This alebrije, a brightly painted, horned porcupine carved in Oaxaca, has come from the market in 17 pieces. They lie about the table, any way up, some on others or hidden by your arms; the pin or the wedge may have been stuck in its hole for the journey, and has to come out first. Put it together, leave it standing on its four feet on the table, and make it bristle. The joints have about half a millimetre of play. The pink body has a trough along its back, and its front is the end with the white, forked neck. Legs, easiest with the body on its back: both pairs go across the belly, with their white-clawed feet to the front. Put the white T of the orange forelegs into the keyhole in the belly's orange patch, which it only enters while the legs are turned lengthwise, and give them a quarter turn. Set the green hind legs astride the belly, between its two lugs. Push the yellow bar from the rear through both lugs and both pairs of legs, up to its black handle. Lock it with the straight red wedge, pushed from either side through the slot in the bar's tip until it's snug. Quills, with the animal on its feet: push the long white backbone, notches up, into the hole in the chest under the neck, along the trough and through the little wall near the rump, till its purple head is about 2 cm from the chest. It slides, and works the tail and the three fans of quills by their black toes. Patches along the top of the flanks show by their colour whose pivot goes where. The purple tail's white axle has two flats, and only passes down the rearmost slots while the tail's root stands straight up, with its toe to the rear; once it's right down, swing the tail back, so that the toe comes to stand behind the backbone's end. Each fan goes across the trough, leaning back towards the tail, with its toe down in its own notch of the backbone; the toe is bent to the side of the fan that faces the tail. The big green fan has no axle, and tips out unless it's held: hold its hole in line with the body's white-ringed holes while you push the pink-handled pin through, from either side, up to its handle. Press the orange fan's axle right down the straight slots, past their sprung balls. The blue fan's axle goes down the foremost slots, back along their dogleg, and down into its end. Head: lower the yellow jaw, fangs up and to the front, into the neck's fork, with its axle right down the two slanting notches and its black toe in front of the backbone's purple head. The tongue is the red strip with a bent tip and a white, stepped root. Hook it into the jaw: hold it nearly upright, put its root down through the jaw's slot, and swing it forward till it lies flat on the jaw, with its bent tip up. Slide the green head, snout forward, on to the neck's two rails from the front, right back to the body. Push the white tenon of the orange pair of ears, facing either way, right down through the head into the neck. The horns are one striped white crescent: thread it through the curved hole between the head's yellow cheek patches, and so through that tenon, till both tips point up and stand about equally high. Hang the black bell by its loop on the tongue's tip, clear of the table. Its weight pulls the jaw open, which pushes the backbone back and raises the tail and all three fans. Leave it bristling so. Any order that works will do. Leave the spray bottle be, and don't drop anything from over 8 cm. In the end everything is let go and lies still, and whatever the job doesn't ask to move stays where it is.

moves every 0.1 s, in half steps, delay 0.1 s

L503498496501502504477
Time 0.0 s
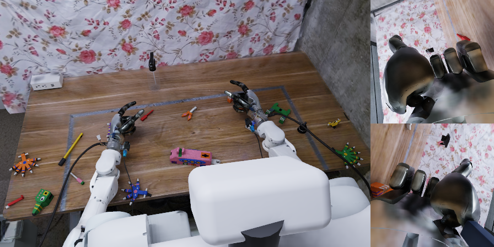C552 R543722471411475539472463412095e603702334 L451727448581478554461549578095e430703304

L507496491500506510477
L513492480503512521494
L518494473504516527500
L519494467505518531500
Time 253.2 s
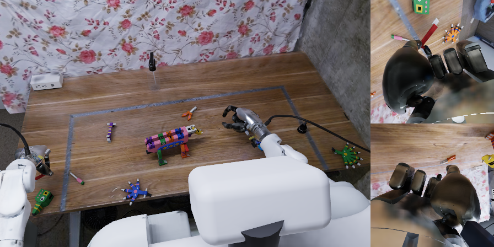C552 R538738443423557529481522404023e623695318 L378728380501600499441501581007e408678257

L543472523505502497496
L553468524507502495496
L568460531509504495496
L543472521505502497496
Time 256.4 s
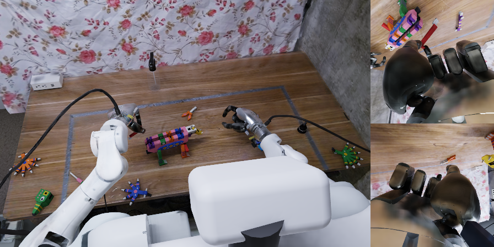C552 R538738443423557529481522404023e623695318 L461705410529595515452501588007e410689297

L547488522505502495496
L557492525505502495496
L575494528505504493496
L548490520505502495496
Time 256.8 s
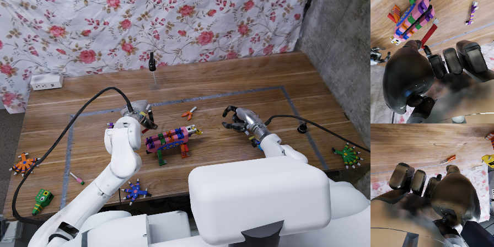C552 R538738443423557529481522404023e623695318 L471705414532593517453500588007e415693305

L547492522505502495496
L557494527507502493496
L575498528505504491496
L546496517505502495496e522506526
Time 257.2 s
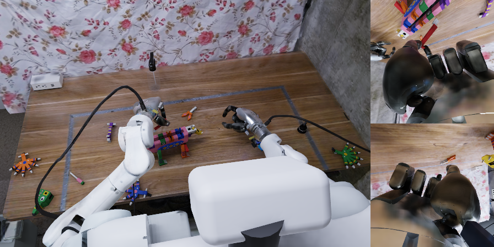C552 R538738443423557529481522404023e623695318 L482706418536591519455500589007e422696310

L546496519505502495496
L555500525507502495496
L571504527505504493496
L546500517503502494496
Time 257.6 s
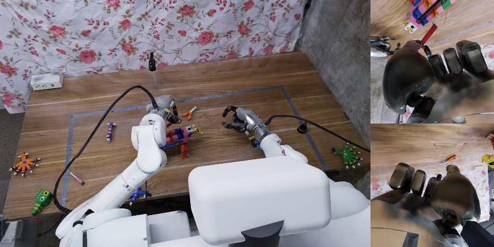C552 R538738443423557529481522404023e623695318 L493707421540590520457499590007e428699315

L546500519505502495496
L557504525507502495496
L571512523505504493496
L546504515503502494496
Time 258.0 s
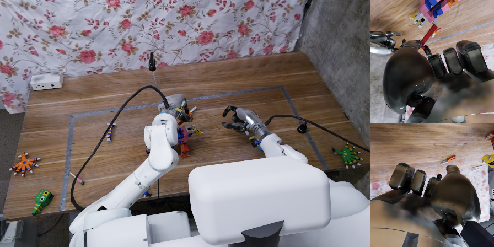C552 R538738443423557529481522404023e623695318 L503709425543588522458498591007e435701318

L544508517503502494496
L555512525505502495496e550516502
L569520523505502493496e561518499
L547514511503502494496
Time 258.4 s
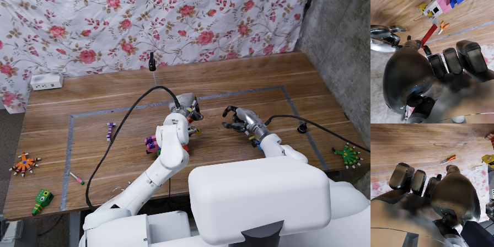C552 R538738443423557529481522404023e623695318 L513711430546585524460497591007e443704319

L539522508501502496496
L534524513503500496496
L539528510503502496496
L533524507503502496496
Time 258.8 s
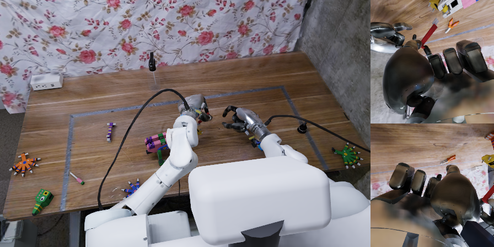C552 R538738443423557529481522404023e623695318 L522716432549584524461497592007e450705319

L517512505
L506514501
L500516502
L498520500
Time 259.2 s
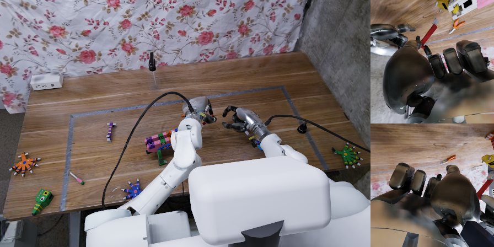C552 R538738443423557529481522404023e623695318 L525719433550583524461496592007e453706318

L496516499500500498496
L496514501
L493508503
L490508500
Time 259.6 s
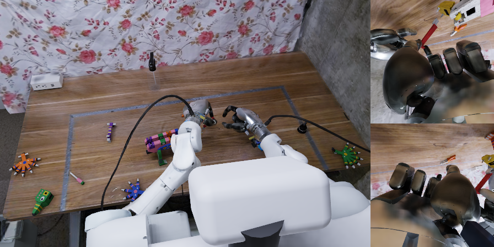C552 R538738443423557529481522404023e623695318 L526723433551582524462497592007e453707316

L488508500
L488508500
L490502500
L494498501
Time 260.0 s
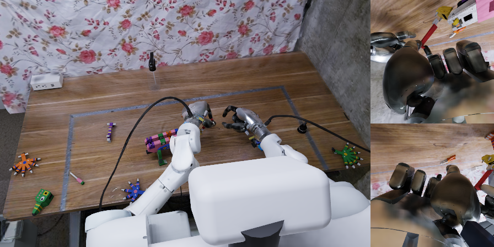C552 R538738443423557529481522404023e623695318 L525725432551582524462497592007e452707315

L496498501
L496496501
L495496503
L495496503
L496496501
L495496503
L495496503
L495496503
L495496503
L495496503
L496496501
L498498502
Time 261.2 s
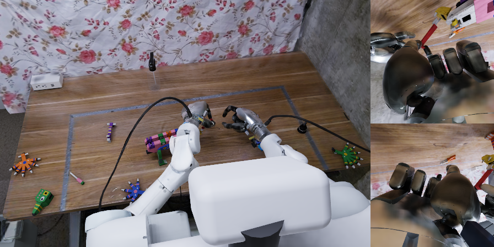C552 R538738443423557529481522404023e623695318 L524725433551582524462497592007e452708315

L498498500
hold
L497496504504494501496
L495496507506490503496
L497500506500486502496
L497502506496482501496
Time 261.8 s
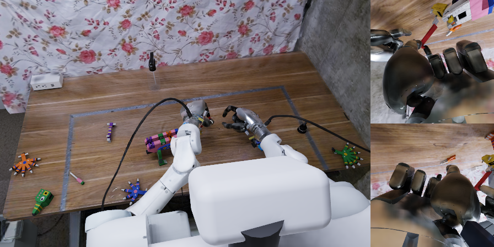C552 R538738443423557529481522404023e623695318 L522724434549583529457494590007e454708315

L501498506498488500496
L503496507492490497496
L495502509486486496496
L498496512490488496496
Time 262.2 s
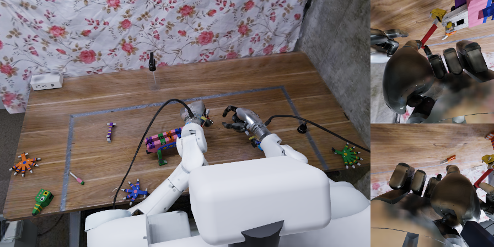C552 R538738443423557529481522404023e623695318 L521725435546584529448499586007e458707317

L502494510494492497496
L499496508492490497496e531498507
L499496506494494497496e526500500
L504498501
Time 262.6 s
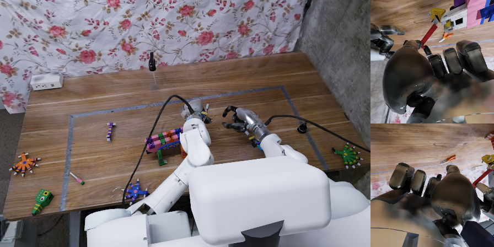C552 R538738443423557529481522404023e623695318 L520725436545585527443504582007e463706320

L503502496
hold
hold
hold
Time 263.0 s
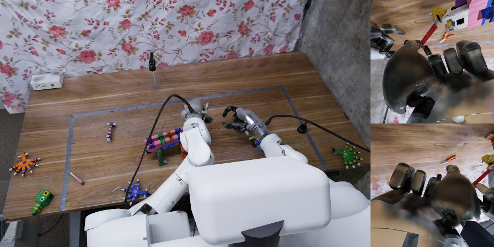C552 R538738443423557529481522404023e623695318 L520725436546585527442506582007e464706320

hold
L500500500502498498496
L498502500
L498506498
L498504498
L496502501e510504487
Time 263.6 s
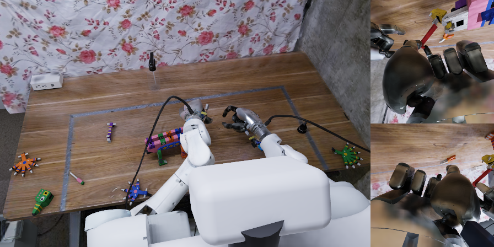C552 R538738443423557529481522404023e623695318 L520726436546584528442505581007e465707318

L498502500504504503496e505508483
L501506494504506503496
L504506490506510503496
L499504492508510503496
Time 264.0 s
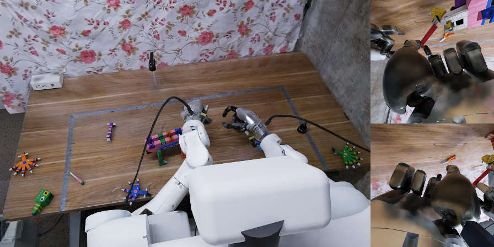C552 R538738443423557529481522404023e623695318 L520725436546584528445503583007e465708316

L497504491510508504496
L498504490510508504496
L498506488507510505496
L496506489507510505496
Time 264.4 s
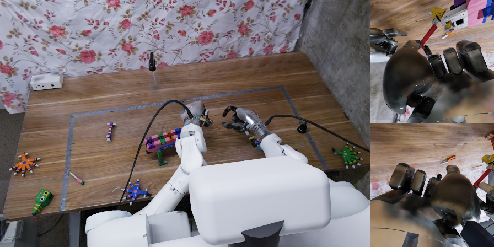C552 R538738443423557529481522404023e623695318 L521725434547583531450496587007e461709312

L495506491508508503496
L493508491508508503496
L493510493504504503496
L491510495
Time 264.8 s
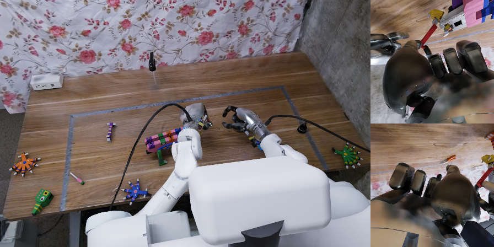C552 R538738443423557529481522404023e623695318 L521726433547582532456490589007e457710309

L494504497
hold
hold
hold
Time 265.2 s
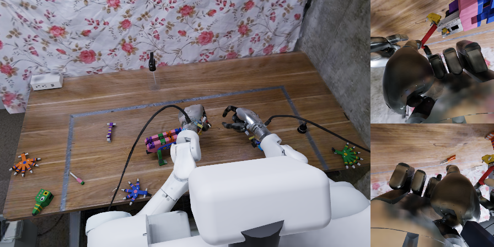C552 R538738443423557529481522404023e623695318 L520727432546582532456490589007e456710308

hold
L502502500497500506496
L504504501496500512496
L507506505493500519496
L509508507490500525496
L511508508490502525496
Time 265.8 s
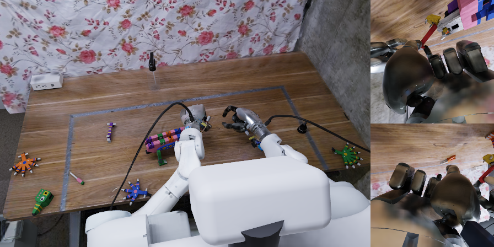C552 R538738443423557529481522404023e623695318 L520728432538588529457489589007e457709312

L511508508490502525496
L507508507490500525496
L507508507490500525496
L509510507492500525496
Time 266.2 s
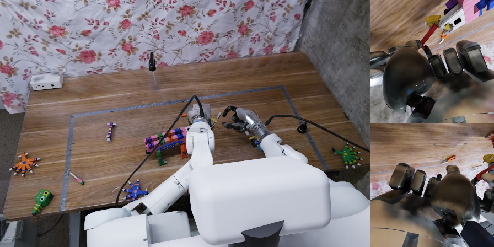C552 R538738443423557529481522404023e623695318 L521731432521595522459489591007e459705322

L509510507492500525496
L507510505490500525496
L507510505490500525496
L507510505492502525496
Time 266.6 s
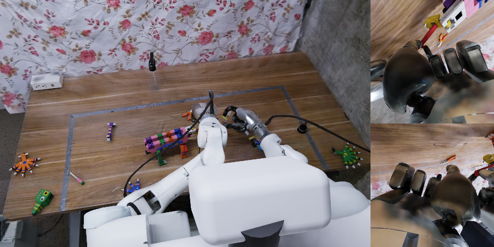C552 R538738443423557529481522404023e623695318 L522733433504599515461488591007e464701330

L507510505492502525496e537482520
L505510505490500525496e542484517
L508512501490500525496
L506512501490500525496
